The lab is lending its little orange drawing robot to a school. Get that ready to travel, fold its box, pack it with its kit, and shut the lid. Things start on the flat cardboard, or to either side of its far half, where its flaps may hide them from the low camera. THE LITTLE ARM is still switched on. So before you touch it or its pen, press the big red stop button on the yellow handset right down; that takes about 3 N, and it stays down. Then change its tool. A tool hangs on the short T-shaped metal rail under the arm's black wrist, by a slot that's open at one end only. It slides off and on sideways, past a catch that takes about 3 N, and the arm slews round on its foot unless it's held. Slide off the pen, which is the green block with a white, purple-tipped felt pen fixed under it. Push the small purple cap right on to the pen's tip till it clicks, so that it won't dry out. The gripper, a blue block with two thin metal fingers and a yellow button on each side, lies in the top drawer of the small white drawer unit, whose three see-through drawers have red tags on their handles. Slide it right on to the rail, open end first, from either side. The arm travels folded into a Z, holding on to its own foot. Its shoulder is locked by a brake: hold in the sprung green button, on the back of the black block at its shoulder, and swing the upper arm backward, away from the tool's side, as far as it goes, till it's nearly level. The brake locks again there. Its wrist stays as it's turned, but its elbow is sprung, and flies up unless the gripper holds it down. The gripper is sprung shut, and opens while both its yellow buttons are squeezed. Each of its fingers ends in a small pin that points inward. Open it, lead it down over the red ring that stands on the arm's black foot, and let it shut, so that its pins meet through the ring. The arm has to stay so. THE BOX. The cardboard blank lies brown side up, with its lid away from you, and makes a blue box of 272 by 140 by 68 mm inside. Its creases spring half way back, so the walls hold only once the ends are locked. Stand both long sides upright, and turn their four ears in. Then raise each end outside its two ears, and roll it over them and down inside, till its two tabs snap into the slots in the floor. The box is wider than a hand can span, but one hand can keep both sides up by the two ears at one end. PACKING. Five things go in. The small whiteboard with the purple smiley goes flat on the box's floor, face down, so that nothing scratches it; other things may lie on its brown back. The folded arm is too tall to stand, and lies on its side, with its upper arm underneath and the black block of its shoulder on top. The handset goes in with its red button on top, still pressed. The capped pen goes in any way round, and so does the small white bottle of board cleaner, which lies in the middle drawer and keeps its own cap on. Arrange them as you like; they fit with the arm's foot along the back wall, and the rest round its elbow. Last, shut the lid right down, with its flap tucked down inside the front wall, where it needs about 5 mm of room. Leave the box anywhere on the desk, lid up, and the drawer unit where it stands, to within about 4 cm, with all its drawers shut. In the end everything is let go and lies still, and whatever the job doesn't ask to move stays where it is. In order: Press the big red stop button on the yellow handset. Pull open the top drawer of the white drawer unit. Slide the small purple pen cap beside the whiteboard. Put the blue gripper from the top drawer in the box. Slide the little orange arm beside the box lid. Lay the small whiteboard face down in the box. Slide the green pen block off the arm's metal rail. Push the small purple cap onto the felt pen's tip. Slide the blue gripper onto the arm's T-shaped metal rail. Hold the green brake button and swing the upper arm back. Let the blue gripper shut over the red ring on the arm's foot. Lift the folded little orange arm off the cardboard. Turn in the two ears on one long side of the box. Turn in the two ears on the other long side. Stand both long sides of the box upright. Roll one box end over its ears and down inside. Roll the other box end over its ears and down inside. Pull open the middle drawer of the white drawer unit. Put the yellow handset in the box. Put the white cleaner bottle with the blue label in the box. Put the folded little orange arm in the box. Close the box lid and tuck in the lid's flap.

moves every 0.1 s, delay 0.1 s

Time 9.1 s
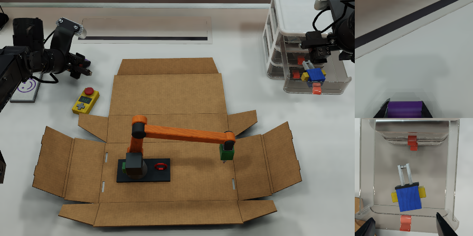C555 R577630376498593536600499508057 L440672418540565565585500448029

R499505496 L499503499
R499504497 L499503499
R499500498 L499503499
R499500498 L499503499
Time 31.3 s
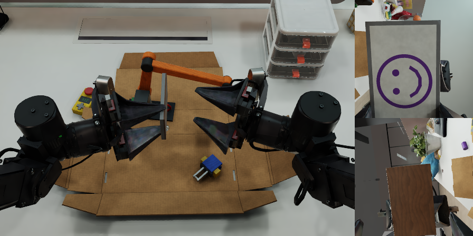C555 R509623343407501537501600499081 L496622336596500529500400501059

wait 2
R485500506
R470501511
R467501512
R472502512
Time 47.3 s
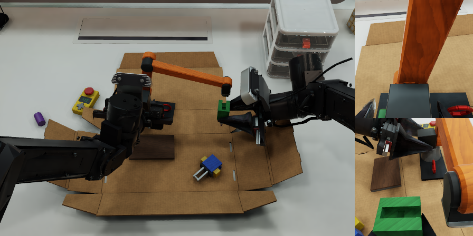C555 R524656362408536512513500599030 L481662376512543590599500487059

L494474465
L471475481488492498487
L450479496476486497487
L434489503468482496492
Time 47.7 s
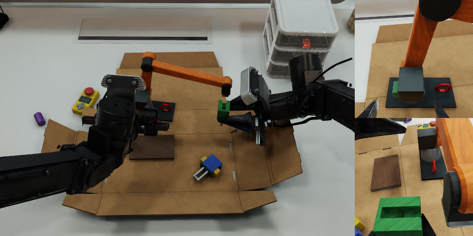C555 R524656362408536512513500599030 L476650367510548587599497490050

L435502498465483495500
L437513494463484495500
L438516494463484495500
L438523492462483495500
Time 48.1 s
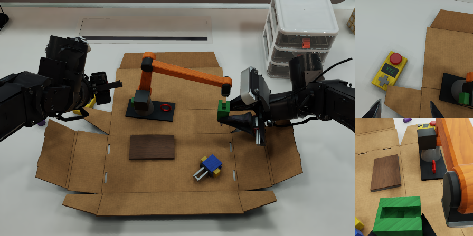C555 R524656362408536512513500599030 L452646371497577564598490516046

L439525491463483495500
L440531490464484494500
L442534489464484494500
L466524487476490496500
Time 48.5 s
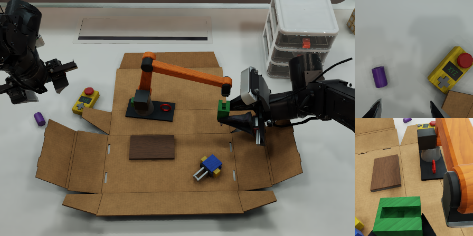C555 R524656362408536512513500599030 L428653373494596526591495541046

L490512483487496498500
L505500491496500499500
L504499496
L501500495
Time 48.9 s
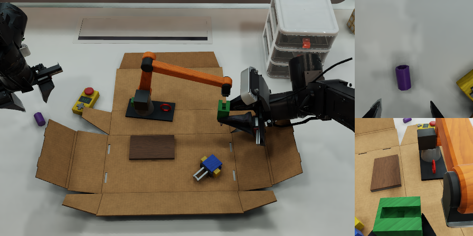C555 R524656362408536512513500599030 L422658371496599511589498546046

L498500495
L498500496
L499500497
hold
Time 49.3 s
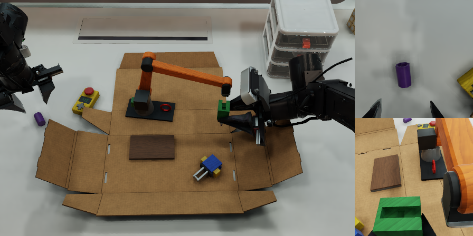C555 R524656362408536512513500599030 L422658370496599510588499547046

hold
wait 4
L498515500500498501500
L496531500500495501500
L495535504501495501500
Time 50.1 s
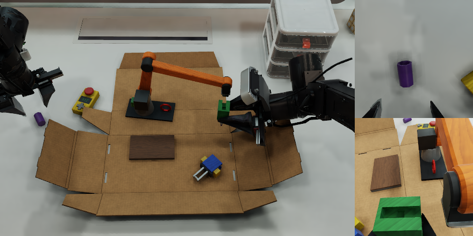C555 R524656362408536512513500599030 L422662368496600508588500548046

L496529507502496500500
L497521507
L498519505
L499512503
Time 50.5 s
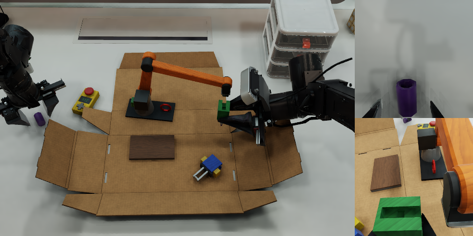C555 R524656362408536512513500599030 L421671369495599509586499552046

L500507502
L500504502500500500461
L500504501500500500461
L500504501500500500476
